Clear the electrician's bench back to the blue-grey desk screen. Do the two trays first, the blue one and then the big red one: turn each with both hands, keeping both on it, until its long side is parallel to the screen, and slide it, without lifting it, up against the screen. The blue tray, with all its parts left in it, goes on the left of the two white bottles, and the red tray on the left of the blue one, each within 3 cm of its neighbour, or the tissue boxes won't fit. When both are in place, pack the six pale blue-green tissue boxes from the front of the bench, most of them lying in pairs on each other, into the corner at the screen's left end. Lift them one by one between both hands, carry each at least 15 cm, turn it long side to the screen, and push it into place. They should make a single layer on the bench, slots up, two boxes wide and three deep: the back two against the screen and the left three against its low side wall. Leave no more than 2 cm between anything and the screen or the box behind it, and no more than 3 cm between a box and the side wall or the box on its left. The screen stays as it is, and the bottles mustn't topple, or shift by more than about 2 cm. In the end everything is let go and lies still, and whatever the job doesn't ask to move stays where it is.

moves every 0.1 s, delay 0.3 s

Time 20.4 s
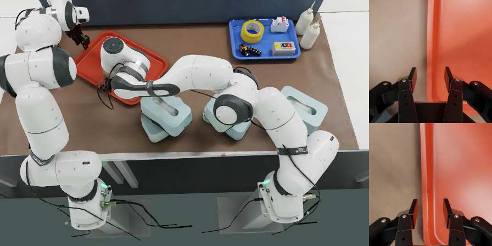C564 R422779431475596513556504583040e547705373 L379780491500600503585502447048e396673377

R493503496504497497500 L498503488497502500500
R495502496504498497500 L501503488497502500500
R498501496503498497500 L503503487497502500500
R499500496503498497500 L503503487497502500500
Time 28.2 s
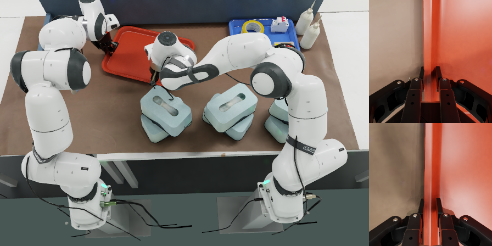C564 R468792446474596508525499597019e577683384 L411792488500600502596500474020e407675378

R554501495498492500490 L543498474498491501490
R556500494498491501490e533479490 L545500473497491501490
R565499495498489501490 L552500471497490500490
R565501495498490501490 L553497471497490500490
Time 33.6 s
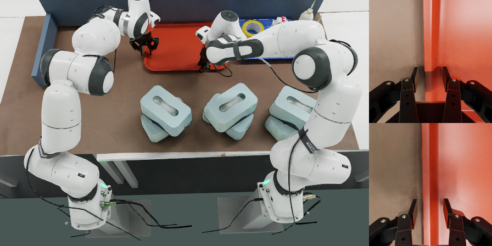C564 R523791465471596500498499600041e608674384 L456791488499600499600501503041e423682382

R504499496
R504499496
R504498497500500498509 L500499500500500500509
R504497498500500499509 L500499500500500500509
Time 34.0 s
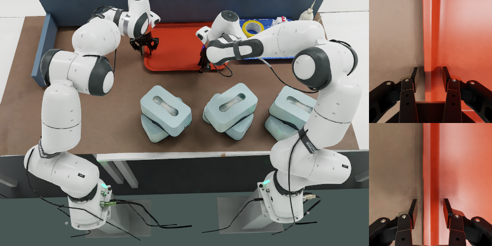C564 R523791465471596500497500600041e608674384 L456791488499600499600501503041e423682382

R503490499500500499508 L500491500500500500508
R501483500 L500483500
R500473498 L500473498500502500500
R499464496500501500500 L500463495500504500500
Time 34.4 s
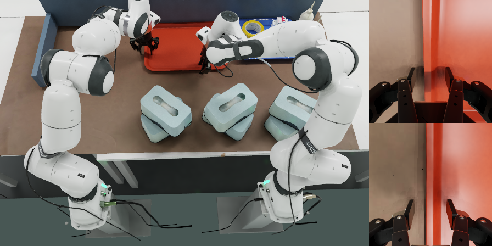C564 R524791464472596500497500600050e607673383 L457791488499600499600501503050e423682381

R497461488500503500500 L499462486500511500500
R496461482500505500500 L499465479501517501500
R496464474500507500500 L498472470501522501500
R497467470500509499500 L497478463501525501500
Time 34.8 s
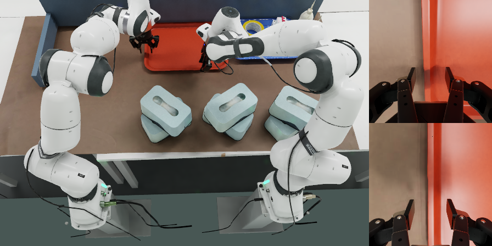C564 R524784463473596500498500600050e607670379 L457786488499600500600501501050e422680380

R498468468500510499500 L497480461502527501500
R499469468500511498500 L496481461503527500500
R499468469501511498500 L495481462504528500500
R500468470501511497500 L494481462504528500500
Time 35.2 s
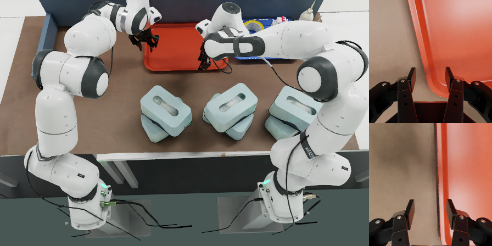C564 R521773457472596501502500600050e605663369 L458779483500600501598500481050e421674374

R500467470501511497500 L493481462504528500500
R500466471501511497500 L494480462504528500500
R500465472502511497500 L495480463504528500500
R500465473502510496500 L496480463503528499500
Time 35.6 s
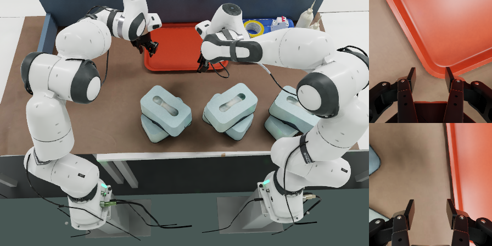C564 R520763446472596502512502599050e599656353 L459775473503600503588499452050e417667365

R499465473503509496500 L497480463503528499500
R498465472503509497500 L497481463503528498500
R496467471502509497500 L498481463503527498500
R497469469502510498500 L498481463503527498500
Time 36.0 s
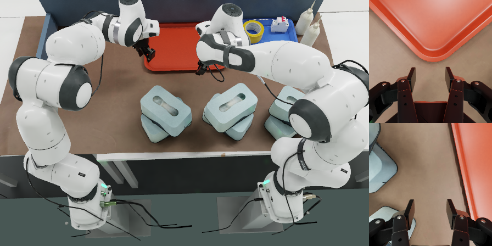C564 R519755438473596503521502598050e592654337 L459771465505600504574500432050e414662358

R496476466502511498500 L498481463503527497500
R495483464502511498500 L498480464503527497500
R495490461501511498500e497510451 L498480464503527497500
R494493459501511498500 L498480464503528498500
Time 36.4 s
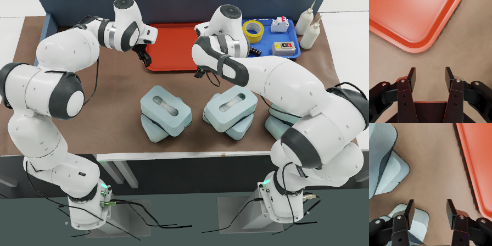C564 R518747429475597506528502596050e587655321 L459767456508600504552499415050e412658350

R494495458501511498500 L498481463502528498500
R494495458501511499500 L498481462501528498500
R494495457501511499500 L499481461501527498500
R495494457501511498500 L499480461501527498500
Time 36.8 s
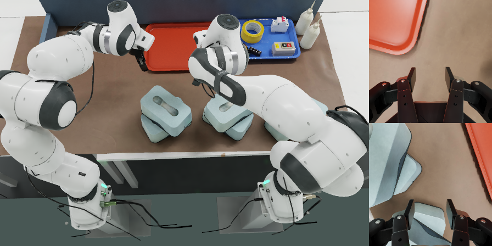C564 R515745415477597508537501593050e585658306 L459763446514599503524500403050e409655340

R495494457501511498500 L500480460501528498500
R495494457501512498500 L500480460500528498500
R494495457501511499500 L500480460500528498500
R494495457502511499500 L499481461500528498500
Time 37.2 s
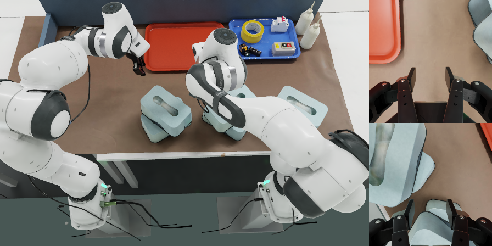C564 R514745404478597509544502590050e586662295 L460759439517599500501500400050e407654334

R494496458502511499500 L499481462500528498500
R494497460502511499500e516520466 L499482463500526498500
R496497470501509499500e513515476 L499485471500520499500
R496500474501508499500 L498486474500517499500
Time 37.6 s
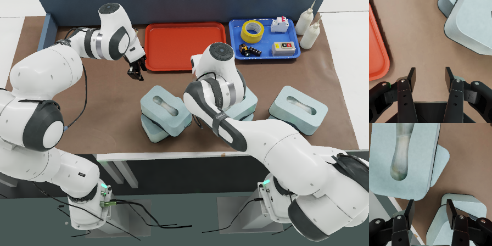C564 R512745391479597511551502586050e589667284 L460755429518598494473499404050e405653327

R496501478500507499500 L498488476500515499500
R496502480500506499500 L498489478500514499500
R495502482500506499500 L498489479500513499500
R495502485501505499500 L498491483500510500500
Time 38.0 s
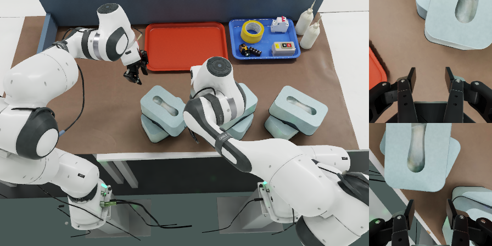C564 R511745382481597513557501582050e593672276 L461752423518598490454500411050e403653323

R495502487501505499500 L498491484500508500500
R495502488501504498500 L498492485500508500500
R495502488501504498500 L498492485500508500500
R495502487501504498500 L497491485500508500500
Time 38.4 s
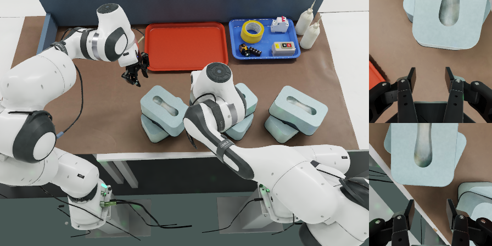C564 R510746377481597513560502580050e595674274 L461750419518598487444500417050e402653321

R495502487502504499500 L497491485500508500500
R496501489502504499500 L497491487500506500500
R496500492502503499500 L497492489501504500500
R496499494502503499500 L497493491
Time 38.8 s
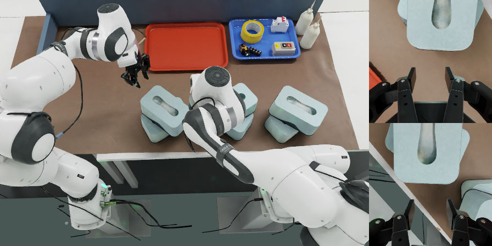C564 R510747375481597512562502579050e595675272 L461750417518597486439499420050e401653321

R496498496501503499500 L497494491
R496498496501503499500 L497494492
R496498496 L497495492
R496498496 L497495493
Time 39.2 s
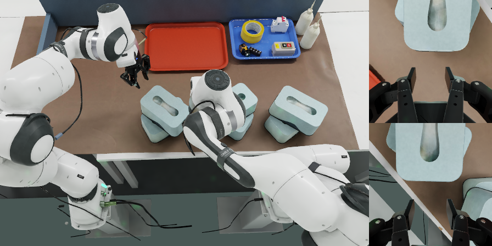C564 R510748374481597513562501578050e596676271 L461749416518597485437500422050e401653320

R496498497 L497496495
R497497498 L498498497
R498497500
R498497501
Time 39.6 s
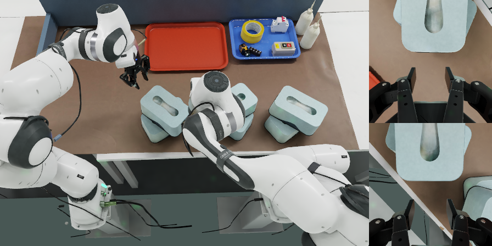C564 R510748373482597514564501577050e596676271 L461748414518597486436500423050e400653318

R499498501 L500502502
L500502502
R501500502 L500501502
R501500503 L500501503
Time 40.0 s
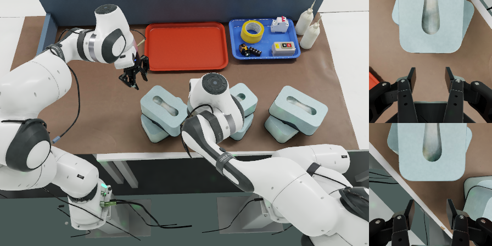C564 R509748372482597515564500576050e596677270 L461747413518597486436501423050e399653317

R501500503 L500501503
R501500502 L500501503
L500501503
L500501502
L500501502
L501501502
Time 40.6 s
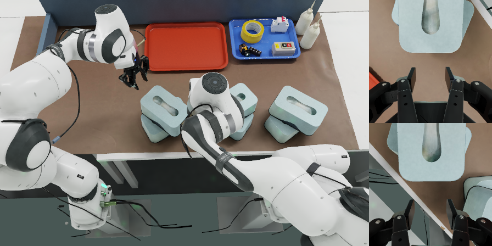C564 R509747373482597515565500576050e596677270 L460747413518597486436500423050e399653317

L501501502
L501501502
L501501502
L501500502
L501499502
L501499502
L501498502
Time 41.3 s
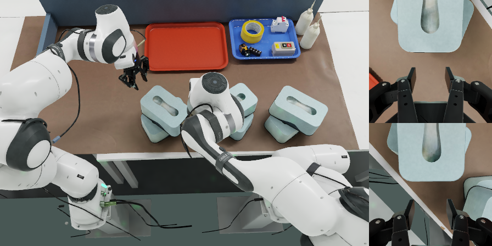C564 R509747373482597515565500576050e596677270 L460748413517597485436500423050e400653317

L501499502
hold
hold
hold
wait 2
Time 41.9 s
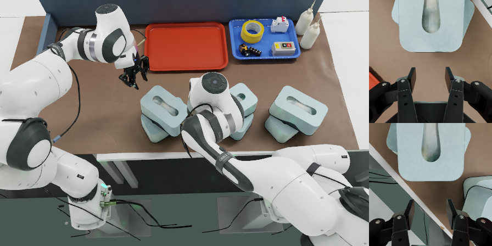C564 R509747373483597515565500576050e596677270 L460748414517597486436500423050e400653317

hold
R499508500 L500507500
R500516501 L500515500
R500529501500499500500 L500527500
R500540502 L500538499
R499548504 L500545497
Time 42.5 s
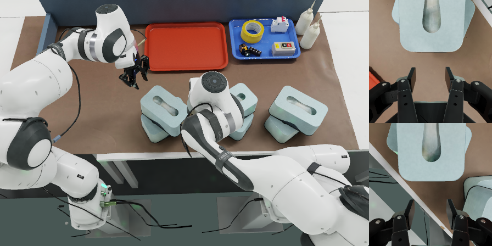C564 R509748373483598514565500576050e596676271 L461748414517597486436500423050e400653318

R498551505502499501500 L500548495
R494544508 L503540491
R491537510502500503500 L507532488
R487523513502500504500 L512519484
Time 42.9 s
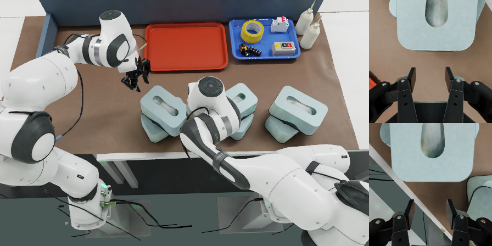C564 R509757372485598513564499577050e594675273 L461757416516598486437500423050e402653322

R485512515502501505500e486493513 L515510481499501497500
R484503514502501506500 L515503480498500496500
R482497512503501506500 L514501480498499496500
R481494511503500506500 L513499480497499496500
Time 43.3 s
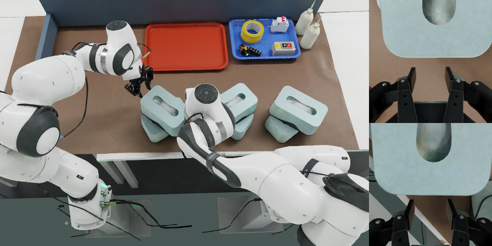C564 R508766375486598514563498578050e591673276 L462767414515598486435499424050e404653326

R482492511504500506500 L513498479497499496500
R479486514506501507500 L517496474496500496500
R475481517507501508500 L522493470495500496500
R474471519507501509500 L523484469495500495500
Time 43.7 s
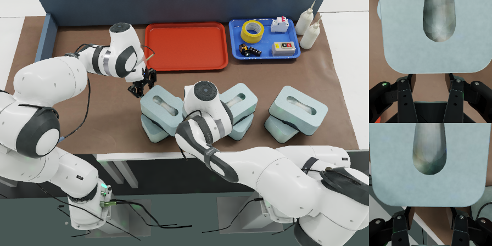C564 R506765377484598514563499577050e589671278 L465767413515598485434499425050e404653325

R472461520507501509500 L525475467494500495500
R473450520507501509500 L526462466494500495500
R476441520508501508500 L526452465494501495500
R476440519509500508500 L527449464495501495500
R477443517510500508500 L527452463495501495500
R477455516511501507500 L528465461494501496500
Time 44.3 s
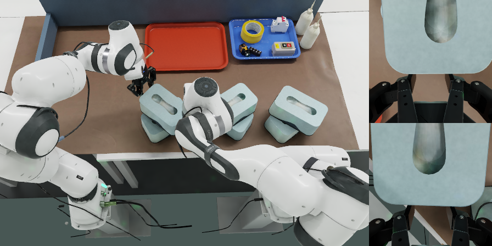C564 R505761377483598512564502577050e589671279 L465764413516598485434499424050e403653325

R477465515512501507500 L528477460494501496500
R478472515512501507500 L528486459493501496500
R478475515512501507500 L528489459493500496500
R478475515512501507500 L528490460493500496500
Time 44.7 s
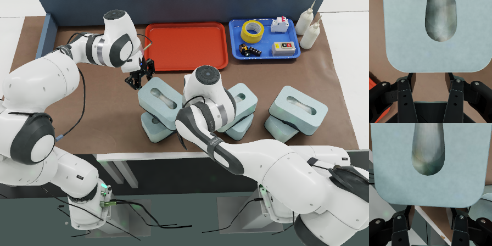C564 R505752378482598510563504577050e590670279 L465753414517598486434501425050e401653321

R478475516512501507500 L528490460493500496500
R478475516512501507500 L528490460493500496500
R478475516512501507500 L528490460493501496500
R471476520512499507500 L520490462493498496500
R465476525512496508500 L512491465493496496500
R454477532512493508500 L499492469493493496500
R445480538512489509500 L488493473494490495500
R437485541511487509500 L480494475495488495500
R434488541508486509500 L476495475496487495500
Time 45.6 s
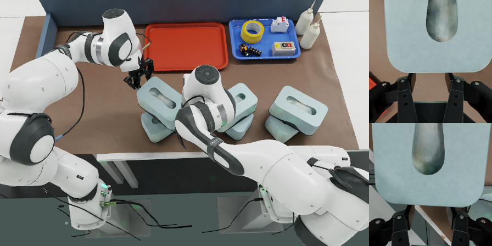C564 R503751378481598511562503578050e590670279 L463753414517597485436500424050e401653320

R432490538506485510500 L475495475496486495500
R430489536505485510500 L475495475497486495500
R430488534504485511500 L477496475497486495500
R429488531504486511500 L478497475498486495500
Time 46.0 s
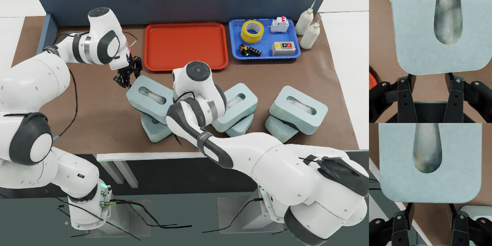C564 R494750386479597515553499585050e584668286 L451754417519597486444499417050e399653318

R428487529504486511500 L479497475498486495500
R428487527505486511500e485488561 L480498475498486495500
R427487525505486511500e482494556 L481498475498486495500
R426486523505486511500 L482498475498486495500
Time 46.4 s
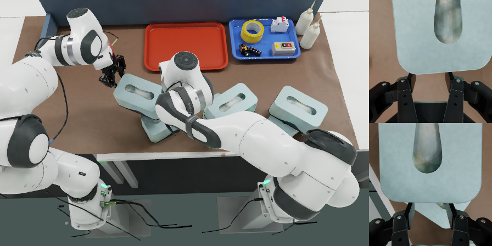C564 R483752394476596512541499591050e577663300 L436754419521597488456498410050e397653315

R425487521505486511500 L483499474498486495500
R425488519505486510500 L485499475499486494500
R424491516505487510500 L487500474499486494500
R424496512504487509500 L488500473499487494500
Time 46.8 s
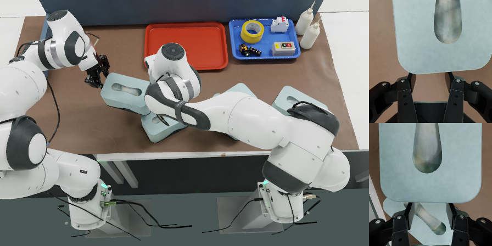C564 R471753401472596509529500596050e571662314 L421755420521597491468498405050e396654311

R424505508503488508500 L490503473499487494500
R425516506503488506500 L491504475499487494500
R426530504503489504500 L492508477500487494500
R438535500503492503500 L504504480500490494500
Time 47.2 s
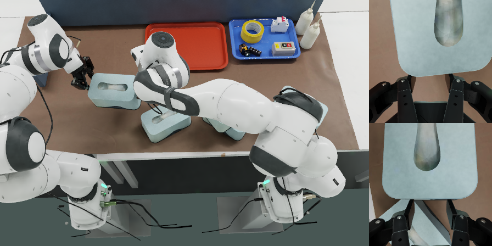C564 R458749407465594505515500599050e565664324 L406757419522597494480498402050e396654309

R439543499503493502500 L503505482501490494500
R436547498502493502500 L502507484501491494500
R443541495502495503500 L509503485501493494500
R438543495501495503500 L506506486501493494500
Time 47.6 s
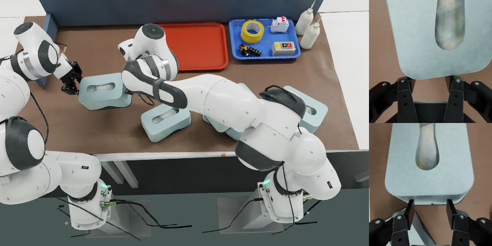C564 R446748411462592501503500600050e557669329 L395761416523597495491498400050e395654307

R435545493500497503500 L503508488500495494500
R441540491500499504500 L510506489500497493500
R436544491499500504500 L506510490500498493500
R437548490499501504500 L506514492500499493500
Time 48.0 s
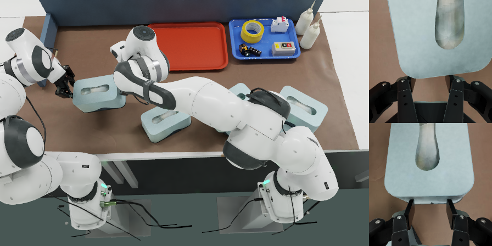C564 R439753413462592500496498600050e550676332 L387765415522598498498498400050e395654307

R443543489499501504500 L513511492499500493500
R443546488499502504500 L512515492499500493500
R451552488498503504500 L517520493499500494500
R456558487498503504500 L518526493499501494500
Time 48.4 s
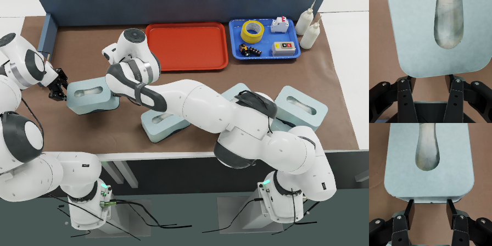C564 R431758414462593500493497600050e545682335 L379768414522597499501499400050e395654309

R463562488497504504500 L521529493500500494500
R469561489498504503500 L522528494500500494500
R472551490499504504500 L525519495501500494500
R476545492499503503500 L523514496501499494500
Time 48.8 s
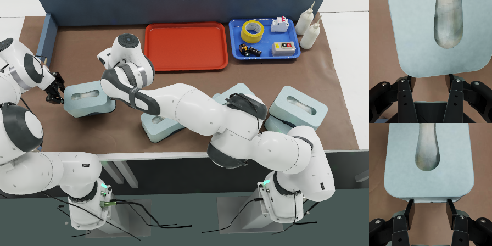C564 R427765414463593500492497600050e541689336 L374775413522598498501498400050e394653314

R479540492498503503500 L521511497501499494500
R480535492498503504500 L521508496501499494500
R481535492498503504500 L518510496501499494500
R482535492498503504500 L516511495501499495500
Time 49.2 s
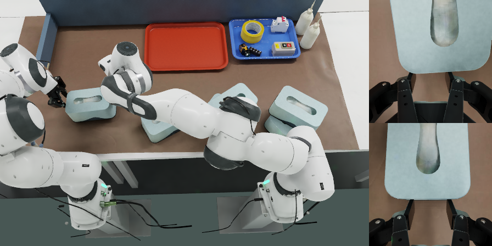C564 R426774414465594500493498600050e538693337 L373781413521598498501498400050e394653319

R484536492499502503500 L515512495501499495500
R485536493499502503500 L514512495501499495500
R487536493499502502500 L513512495502499495500
R488536493499502502500 L512512495502498496500
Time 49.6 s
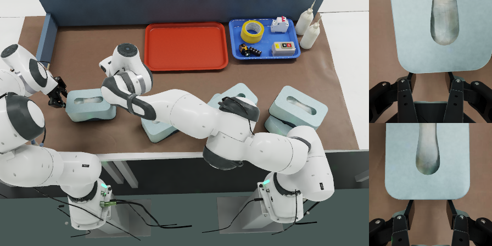C564 R426777414465594499494498600050e537694337 L373783414521598498501498400050e393653321

R489536493498502502500 L511511495502498496500
R489536493498502502500 L511509495501499496500
R489535493498502502500 L512506495501499496500
R489534494499502502500 L512505496501499496500
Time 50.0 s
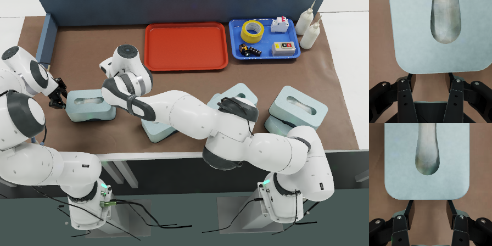C564 R426778414466594500494498600050e537694337 L373785414521598499501498400050e393653322

R489533494 L512504496501499496500
R490530494 L512504496501499496500
R490525494 L513504495501499496500
R490521494 L513504495501499495500
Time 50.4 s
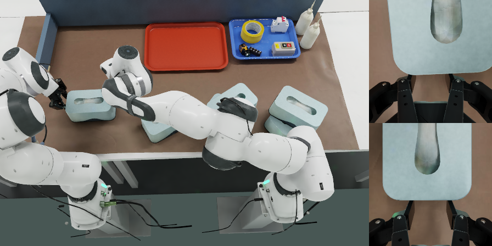C564 R426780414466594499495499600050e537695337 L372786413521598499502498400050e393653323

R490518494 L514504495501500496500
R491513495 L514503495500500496500
R491507495 L515503495500500497500
R491504495 L515503495500500497500
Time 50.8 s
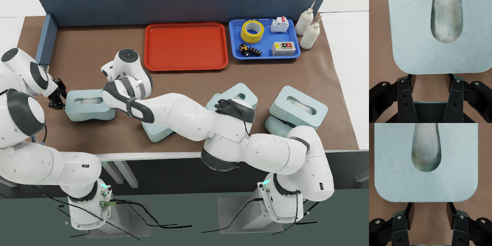C564 R426785413466594499495499600050e536697337 L372786414522598500502500400050e393653323

R491503495 L515503495499500497500
R491503495 L515503495499500497500
R494503495 L505501491500494498500
R497503495 L495500487500489500500
R497503495 L482497482500484502505
R498503495 L470493479500480503505
R495504495499500503500 L462486475500479505507
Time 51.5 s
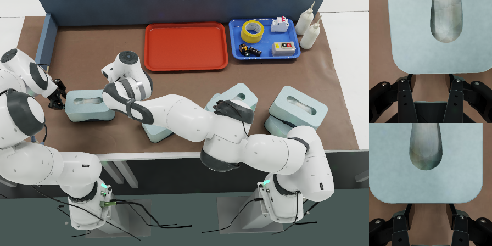C564 R425786413465594499496499600050e535698337 L371787413522598501504500400050e393653322

R491504496499500503500 L457480474501479507500
R482504496499500504500 L459476469501478508500
R474504496499500505500 L464474465500477508500
R465505497499499507500 L470473460499475508500
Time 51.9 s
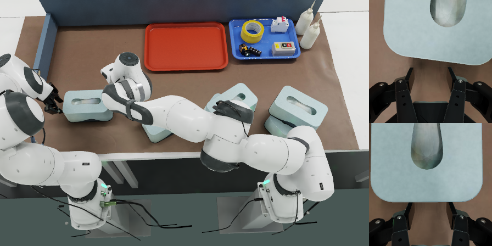C564 R423786412462593499496499600050e535698337 L364787409519598502520498402056e393653320

R460506499500500508500 L475471457498474509500
R456507500500500508500 L479471456497473509507
R454507500500500508500 L481472456497472510507
R453507500499501508500 L485477458496471510509
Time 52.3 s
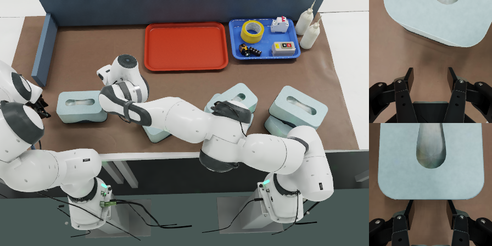C564 R416785410456590498496500600050e534701338 L352782401512599503541498409057e396653312

R451506500499501509500 L488482459495471510500
R457505500499502508500 L498487464494471509505
R463505500499502506500 L507491468494471509500
R476504500499502504500 L517495475494471508506
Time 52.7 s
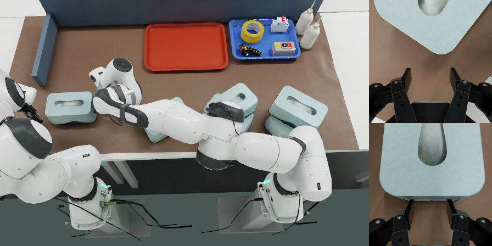C564 R403786409448586498494500600050e532710342 L347777391504600501564498423065e403655303

R485502500 L523499479496471507500
R498498500 L526504484497471505505
R507494500 L528509487499471504500
R517490500 L529513493500470503505
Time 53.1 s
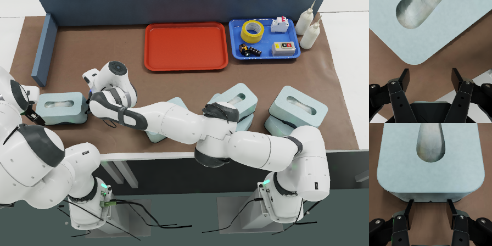C564 R394787408443582497495499600050e530719347 L350776385500600495583497444070e410656299

R527488500 L528515499501470503500
R534486497 L526516506503470503505
R539484493 L524517511504471503500
R535487490 L518514519504475502500
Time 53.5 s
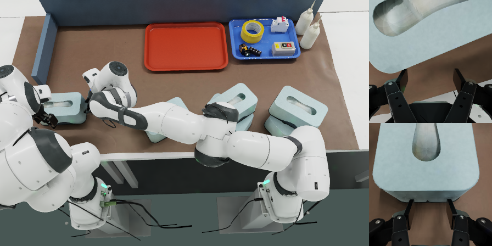C564 R394787410441581499496499600050e530719347 L359780384500600492595497468075e413657299

R530491489498500498500 L513512526503479502500
R524496489 L506508536502486501500
R518499490 L501506545501491501500
R515500491 L498503550501495500500
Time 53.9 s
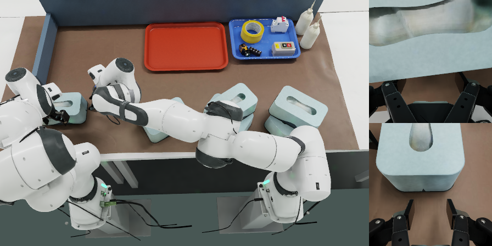C564 R399783412441581499496499600050e531711344 L367785388501600496600499493079e414657301

R512500492 L496503554500496500500
R512499493 L496504556500497500500
R511498493 L496503556501497500500
R511499494 L496503557501497500500
